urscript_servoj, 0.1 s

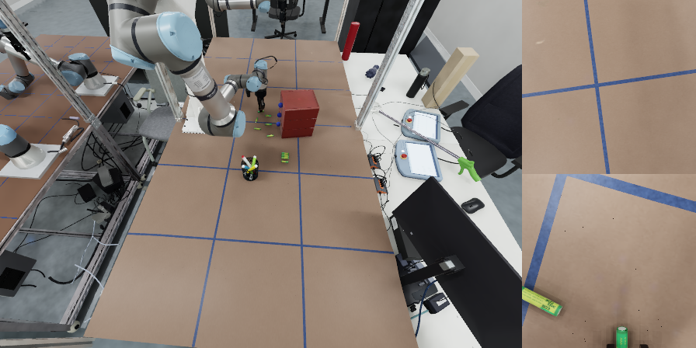R joints 18 -31 70 -87 102 -120, 348 101 23, 0 0 -100, -28 96 0, 26. L joints -87 -85 -109 -90 -133 -3, 479 746 289, 12 2 -99, -17 -99 -4, 88. Camera 431 -1133 1009, -4 58 -82, 100 6 0
servoj([0.3181, -0.5402, 1.2223, -1.5119, 1.7801, -2.0869]) # right
rq_move(179) # right
servoj([-1.5265, -1.4807, -1.9034, -1.5791, -2.3269, -0.0508]) # left
rq_move(0) # left

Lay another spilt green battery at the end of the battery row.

servoj([0.3168, -0.5446, 1.2147, -1.5030, 1.7793, -2.0858]) # right
